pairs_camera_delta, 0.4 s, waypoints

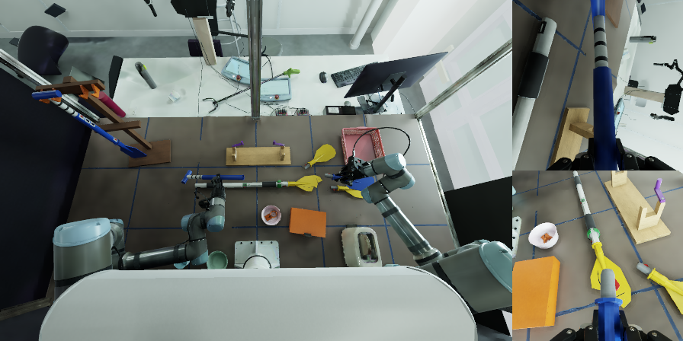R 455 40 1109, -51 26 82, 25 -87 43, 26. L -208 41 1116, -8 -67 74, -27 -70 -66, 29. Camera 1276, -1 -32 -95

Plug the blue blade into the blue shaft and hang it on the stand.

R: position x=-178 y=-15 z=-37 rotation rx=-9.6 ry=+3.8 rz=-6.5 grip=-26 | L: position x=+0 y=+0 z=+0 grip=-29
